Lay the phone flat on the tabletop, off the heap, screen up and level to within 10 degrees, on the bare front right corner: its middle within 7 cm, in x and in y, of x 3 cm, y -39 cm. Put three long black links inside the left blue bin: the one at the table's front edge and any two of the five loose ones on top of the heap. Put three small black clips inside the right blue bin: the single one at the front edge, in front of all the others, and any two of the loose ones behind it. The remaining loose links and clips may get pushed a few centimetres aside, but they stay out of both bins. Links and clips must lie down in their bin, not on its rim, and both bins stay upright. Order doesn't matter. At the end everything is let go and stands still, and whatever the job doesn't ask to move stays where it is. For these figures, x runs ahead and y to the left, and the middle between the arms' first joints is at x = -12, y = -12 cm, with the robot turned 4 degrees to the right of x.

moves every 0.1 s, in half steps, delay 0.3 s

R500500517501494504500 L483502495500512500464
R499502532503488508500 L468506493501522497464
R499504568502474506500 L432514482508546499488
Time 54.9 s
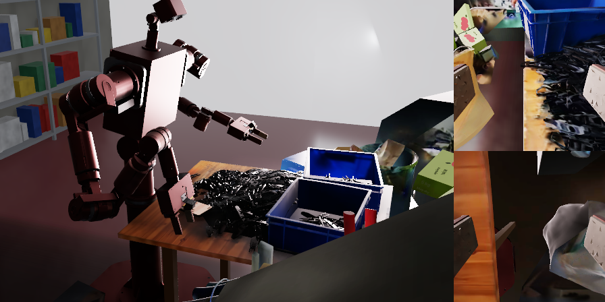C520 R469691596522597494464502407074e409676599 L541685787587536466463500407074e428656865

R499504598504464505500 L398522471515568501500
R500506617506458504500e525506527 L380526469520582503500
R501506627506452504500e528504530 L373526465524590506500
R500504630507450502500 L371524466525596506500
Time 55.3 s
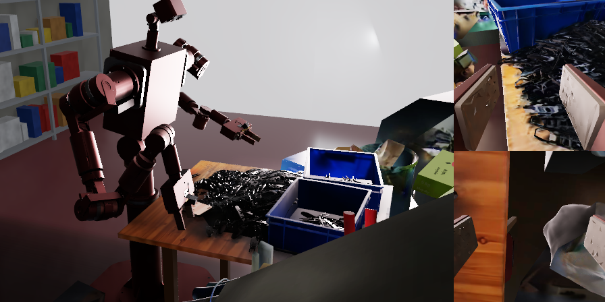C520 R469691606519598497477502403074e413676602 L530686782575536444440502420040e428647873

R499504628506452498500 L373522467525598504500
R500504630506452494500 L374522469524598502500
R501504632507452491500 L379522471522596501500
R500506630505452485500e508506535 L394520472519586500500e610570450
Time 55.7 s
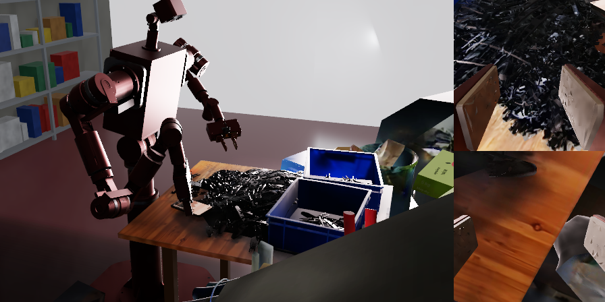C520 R469692633517598508512506401074e418678610 L501692773522550416402506479039e448631888

R498504630506452481500e505506530 L404516471516578498500
R498504624505456483500 L431524474513552495500
R500504619503458486500 L452536479512530491500
R501512591502468489500 L476532487509514490500
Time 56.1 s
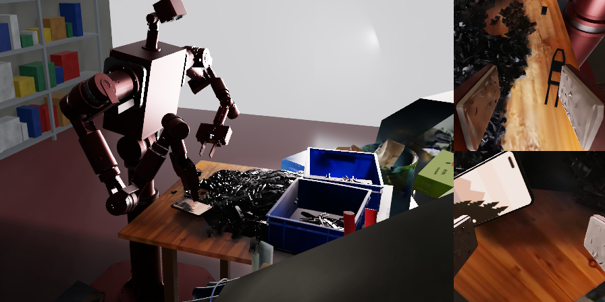C520 R470693662522596519547506412074e421679621 L474698768464563432411499546039e479634885

R498516566503478490500 L494526494505504492500
R498520535502488493500 L501518496504498492500e487518492
R498524513501496496500 L501510497504496492500e483516495
R499520503
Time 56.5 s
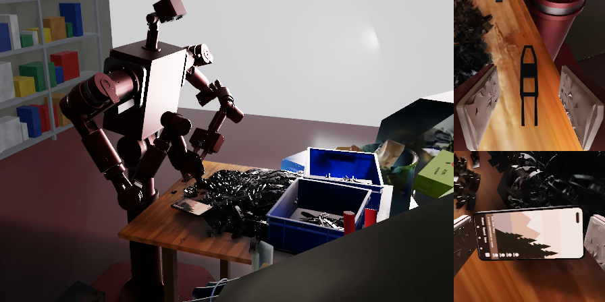C520 R470694685526592528570502428074e422680627 L465705764455571446422498563039e487646874

R497514499
R497508499
hold
hold
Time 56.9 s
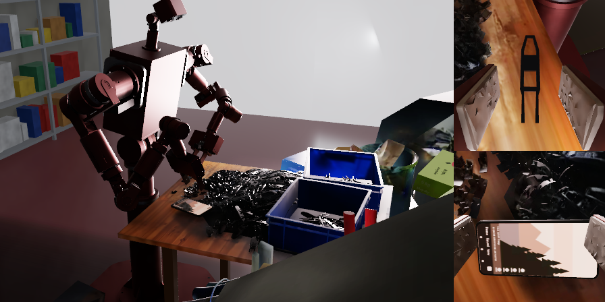C520 R470697688529591530572500431074e419681627 L465707764458574448421499562039e486648873

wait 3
R505514509504498494460
R510528516507498491460
R514546522511500490485
R519556529514500486500
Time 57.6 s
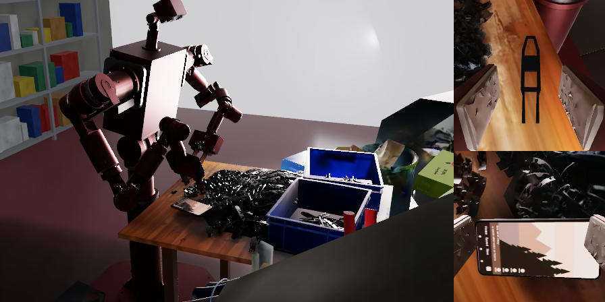C520 R471699689529591530573500431062e417682626 L465707764458574447421499561039e486648873

R511552519510500492500 L493514492
R506542511505500496500 L486528486502500499500e482530481
R498538501 L480538480e478538474
R494534494 L476544475500502500500
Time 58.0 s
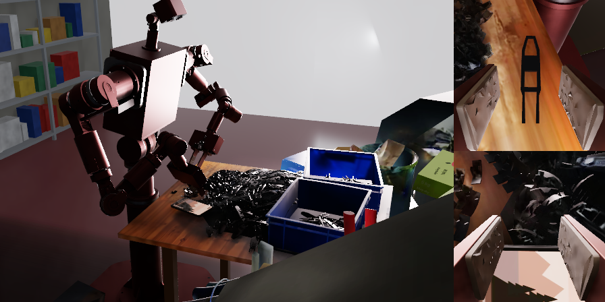C520 R474708694536585538573499432036e407684621 L465707764458574447421499562039e485649873

R489524487 L480534480
R484516480e466500489 L486524484
R480508475498498501500e473500489 L492516490
R479504471497498503500 L495508493
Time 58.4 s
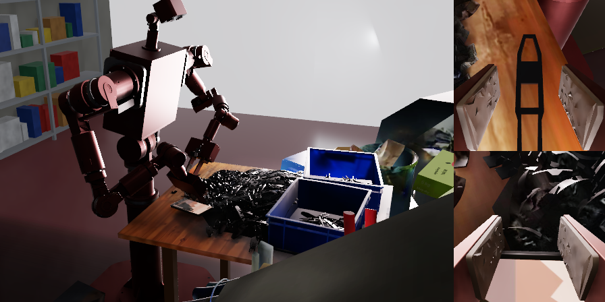C520 R474716694537584539573499432036e401684619 L461715760458575448422499562039e482655868

R472502459492494507500 L497504497e485510495
R464502447487488511500 Le484508497
R463502443485488512500 L498500501500500500461
R463502443484490510500 L500500500500500500461
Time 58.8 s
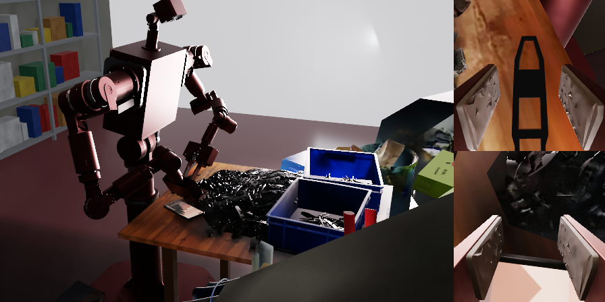C520 R469718688535586538575499433036e396683615 L459718757458575448422500562039e481658866

R464502443484488510500 L500494500500500500482
R464502443485488512500e498494482 L500488500500500500482
R462502441485488512500e494494483 L502476499500500500482
R463502445485490512500 L506466498
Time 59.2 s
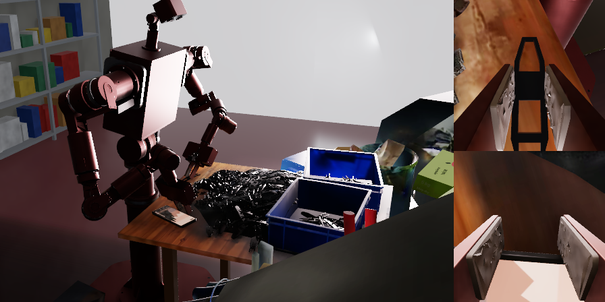C520 R461719676524592531580499440036e397682608 L459718757458575448422500562019e480659866

R472500459488492509500 L506466498
R482500473493494505500 L506470498e494506496
R490500484 L504484499e490508495
R499500496
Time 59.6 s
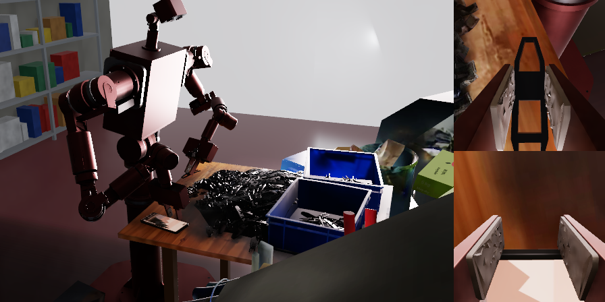C520 R453719664514597522585499448036e397681604 L459713757458575448422500562018e481658866

hold
hold
hold
R501488504 L516492496494492500490
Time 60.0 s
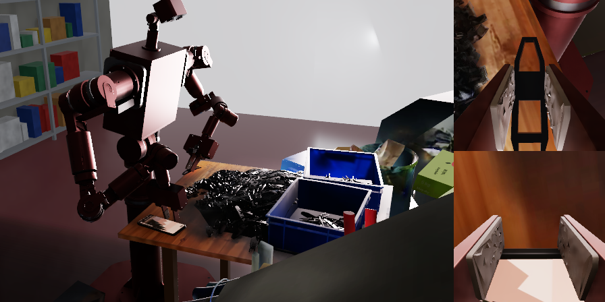C520 R451719662512597520586500449036e397680602 L460709757458575448422500562018e480658866

R504476505 L530484494486484503490
R501468515 L562468488470464506490
R498466524500498500500 L589454481457446509490
R494458555500478500507 L607450483453436512490
R493448581499460498507 L618446481450430514490
R493462592499442498500 L622450479457432517490
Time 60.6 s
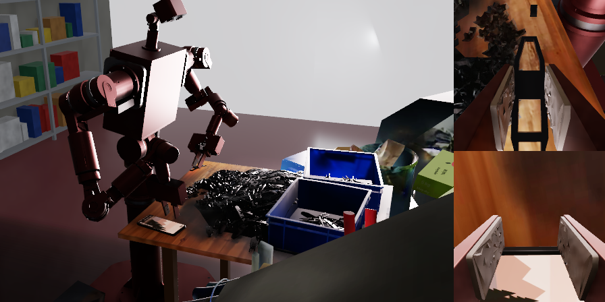C520 R451714663512597519586500449036e402680605 L470703754469562428411508545019e472654873

R495482591500432500500 L620452478466438519490
R493488587500430500500e572486563 L625456476476444515490
R494488589499428498500e569482569 L625462476483448517490
R494488589498428501500 L628464477493452515490
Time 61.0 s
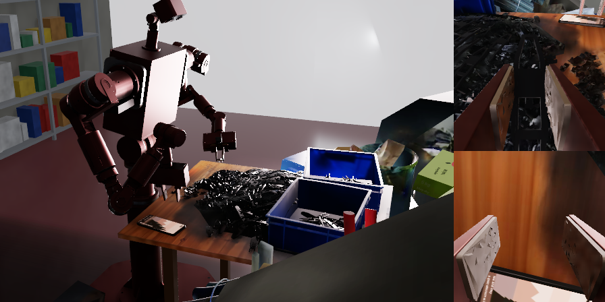C520 R449706680505597522598499482042e418680617 L496692749507533406400506495019e452653875

R494488589498428501500 L630468477502456516490
R493488587499428498500 L636474481514462516490
R492486590499428498500 L650482484522460526490e727436457
R494502579500440500500e516476586 L666494494529456534490e688450426
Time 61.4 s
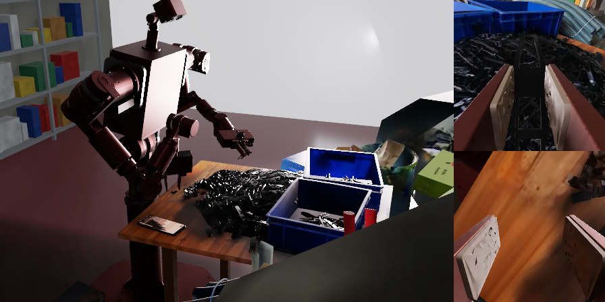C520 R448704699493598520593499537042e433676631 L522684743538526411410490458019e461658870

R493512570500450500500e492488579 L667492487533456537490e675452401
R496522542498472501500 L658488479533460537490e662448382
R499528520500490500500 L649478472529462534490e639442373
R499522504e470516511 L637470468523466530490
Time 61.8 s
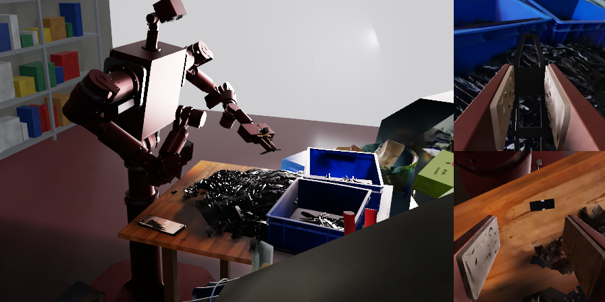C520 R447703717485598513563499578042e442669647 L550680740555543428427483434019e502646863

R500512500e465518515 L628474473521468529490
R498506501 L627482474520468527490
L621496476518470527490
L598524477514478521490e524470385
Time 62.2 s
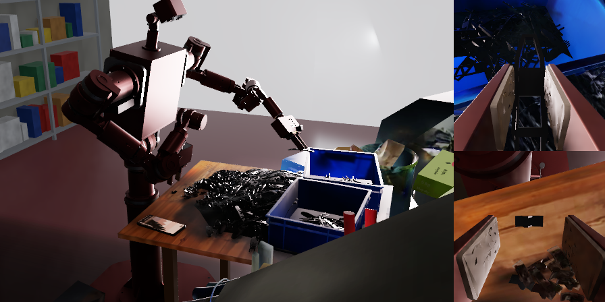C520 R446708721484598512555499583042e439670652 L581677736557570456453484413018e529634838

Re483506511 L577548483511482513490e504496399
Re479508512 L544576486508490510490
L530590494504494505490
L512590493
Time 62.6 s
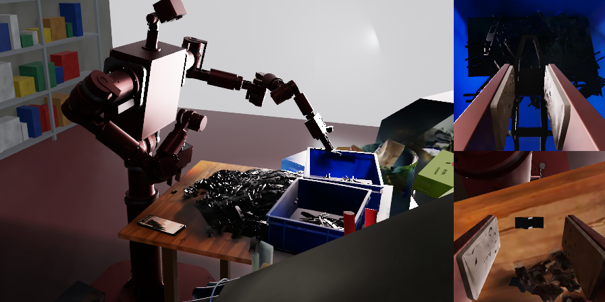C520 R446709721484598512555499583042e437671653 L606680732551583477473490404018e538624814

L507586495
L503562497
Re483506511 L501536497
Re484506510 L502516499
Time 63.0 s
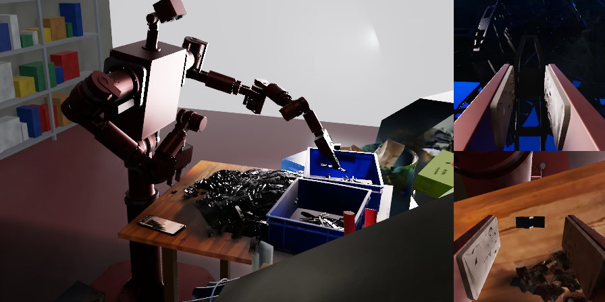C520 R446709721484598512556499583042e435672654 L612698730549585481478491403019e536629803

hold
hold
hold
hold
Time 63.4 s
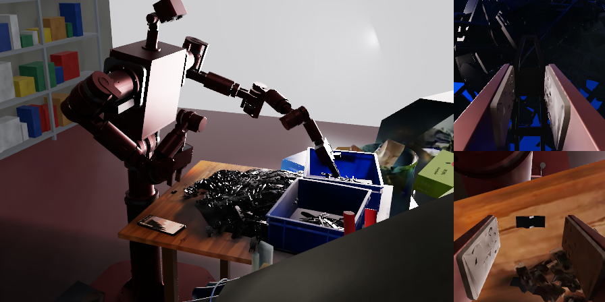C520 R446709721484598512556499583042e433672655 L612705730548585481477491403019e535632800

hold
hold
hold
hold
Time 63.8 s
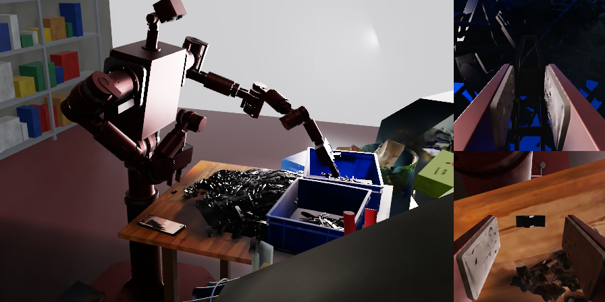C520 R446709721484598512556499583042e433672655 L612705730548585481477491403019e535632800

R496514501499500496500 L500500500500500500516
R495526504496500495500 L500500500500500500516
R495534504496502495500 L500500500500500500506
R495540504496502495500
R494534502e465514508 L492484503
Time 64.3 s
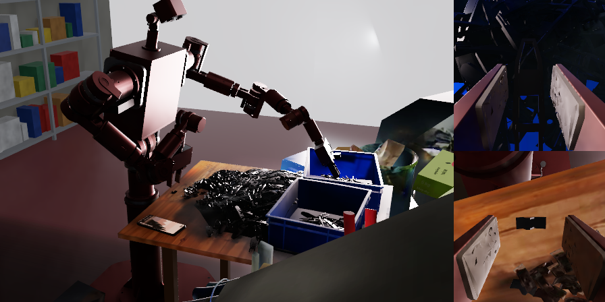C520 R446710721485598511556499583042e432673656 L612705730548585481477491403031e535632800

R496524501e464512511 L487466505
R494516502 L474430511
R498510501 L462400518
R500504500 L449390523
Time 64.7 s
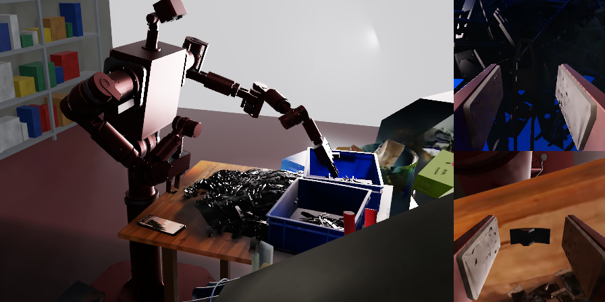C520 R445718722488599509556499583042e427675656 L611703729548586481477492403035e535631802

Re481504511 L437394525
R500500500500500500460e477504513 L425428523e498500543
R498500501500500500460 L421464522e491520535
R500496500500500500473 L442490517
